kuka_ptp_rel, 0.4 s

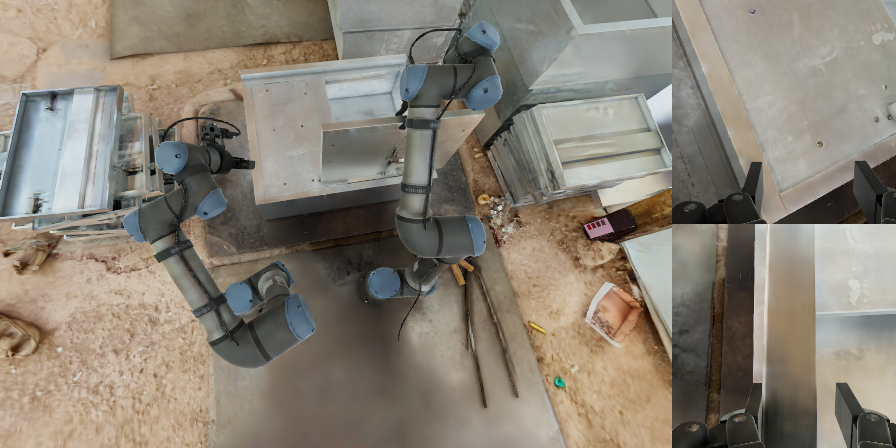R joints -93 -101 -39 -134 114 -99, 462 -329 594, -3 41 -91, 100 8 0, 44. L joints -64 -63 -96 -97 60 38, 407 185 490, 40 -36 -84, -34 -91 23, 56. Camera -109 -14 1374, 30 -9 -95, -11 -99 5

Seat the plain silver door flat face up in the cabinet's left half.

R: PTP_REL {A1 -0.69, A2 -0.19, A3 -0.18, A4 -0.45, A5 1.45, A6 -1.03}
R: GRIP(1.5)
L: GRIP(56.6)
